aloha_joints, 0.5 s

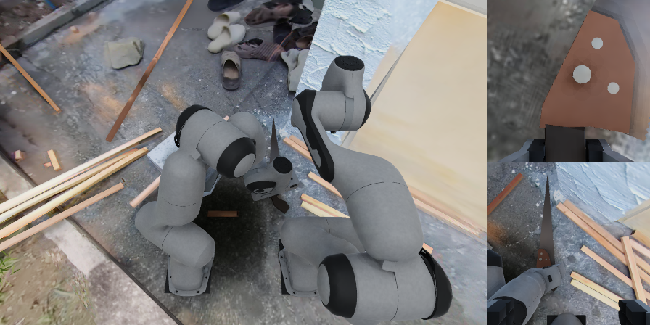R joints 0 -43 0 -146 -1 103 45, 327 -225 408, 0 -1 -100, 0 -100 1, 78. L joints -32 25 -14 -147 34 170 -52, 253 -117 16, 0 0 -100, 32 -95 0, 29. Camera -193 34 1156, 47 -2 -88, 1 -100 2
[-0.556, 0.432, -0.250, -2.570, 0.594, 2.960, -0.914, 0.37, -0.003, -0.746, -0.006, -2.551, -0.012, 1.804, 0.778, 1.00]

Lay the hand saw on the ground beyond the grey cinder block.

[-0.520, 0.390, -0.291, -2.595, 0.561, 2.938, -0.886, 0.00, -0.003, -0.746, -0.006, -2.551, -0.012, 1.805, 0.778, 1.00]
